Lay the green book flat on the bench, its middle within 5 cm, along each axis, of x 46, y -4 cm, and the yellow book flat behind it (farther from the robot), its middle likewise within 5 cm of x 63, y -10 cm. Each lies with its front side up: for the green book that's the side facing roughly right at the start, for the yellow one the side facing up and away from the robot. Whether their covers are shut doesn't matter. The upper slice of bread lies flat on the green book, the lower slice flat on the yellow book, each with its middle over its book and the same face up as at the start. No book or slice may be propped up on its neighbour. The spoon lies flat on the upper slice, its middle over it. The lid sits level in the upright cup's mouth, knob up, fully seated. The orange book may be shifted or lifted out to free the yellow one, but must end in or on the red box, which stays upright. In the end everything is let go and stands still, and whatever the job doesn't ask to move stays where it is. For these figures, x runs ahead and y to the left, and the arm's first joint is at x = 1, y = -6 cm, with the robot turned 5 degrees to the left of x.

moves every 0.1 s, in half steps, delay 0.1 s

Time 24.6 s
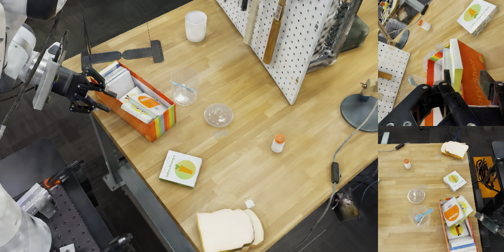C555 R448704415588543481454576454042e430575374

R503498503
hold
hold
hold
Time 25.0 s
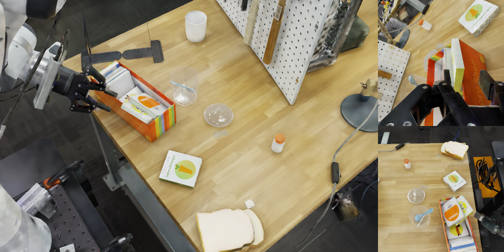C555 R449704416589542481454575453042e430575374

hold
R518506501
R536514501
R548520498
R549526496
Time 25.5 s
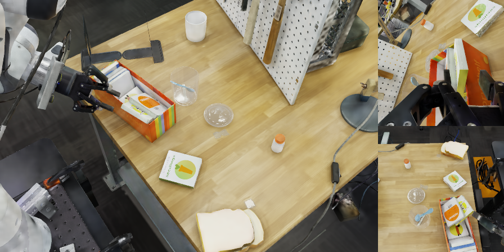C555 R453704416590540482456576453042e431576374

R545532493
R542536490501502506500
R527532492501502508500
R513528494501502508500
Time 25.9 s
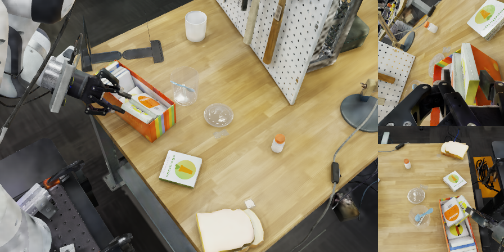C555 R460706415590539481457577452042e433577375

R500522500501502508460
R495518502503502507460
R495516502503502507461
R496514500503500507470
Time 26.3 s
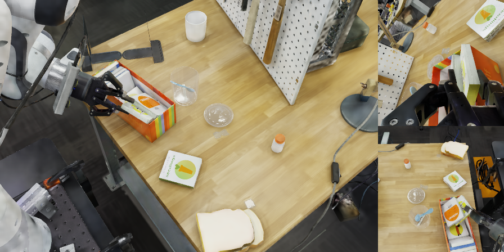C555 R461707415590539481457576452021e434578375

R497512499503500507479
R499508498502502505487
R499506498502502504488
R499504498502500504488
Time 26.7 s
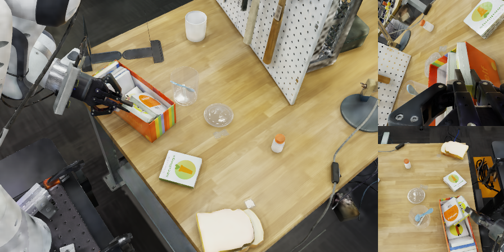C555 R460708415589541481455576453013e434578375

hold
hold
hold
hold
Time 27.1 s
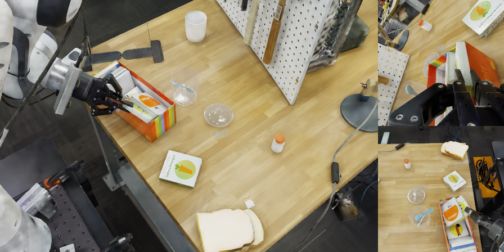C555 R460709415589542480454576454013e435578374

R492484482
R487470466
R482452451
R479436439
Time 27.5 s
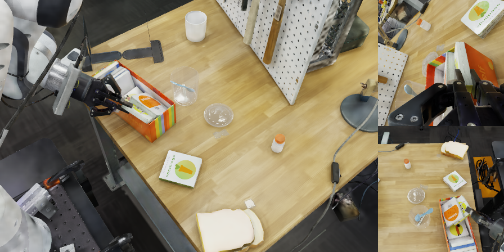C555 R459708413588544482453575453013e435576372

R478422427
R477412420500502496490
R477406416499502494490
R479402415501502493490
